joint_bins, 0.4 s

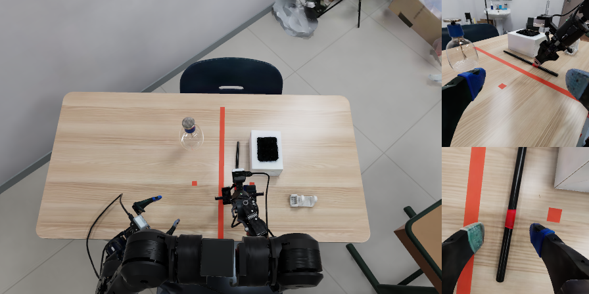R joints -6 3 -25 81 5 -18 -40, 264 -56 39, 54 8 -84, 12 -99 -1, 51. L joints 21 -30 4 53 24 -36 -83, 164 173 138, 65 -76 6, -76 -65 2, 93. Camera -30 11 1179, 37 -1 -93, 2 -100 1

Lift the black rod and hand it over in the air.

134 131 120 112 138 124 141 137 128 128 128 128 128 128 128 255
